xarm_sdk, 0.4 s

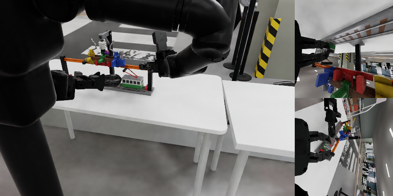R 498 -278 194, 77 55 -34, 58 -81 0, 28. L 567 -106 66, 81 -52 -26, 22 -14 97, 0. Camera -420 -484 559, 84 19 -50, 22 -98 1
right.set_servo_cartesian([497.7, -277.7, 194.2, 179.9, -70.2, 35.7])
right.set_gripper_position(287)
left.set_servo_cartesian([566.6, -106.3, 66.1, 105.2, 0.3, 57.2])
left.set_gripper_position(0)

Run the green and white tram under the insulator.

right.set_servo_cartesian([497.8, -277.6, 194.2, 180.0, -70.2, 35.5])
right.set_gripper_position(298)
left.set_servo_cartesian([565.6, -119.5, 67.0, 105.2, 0.0, 57.0])
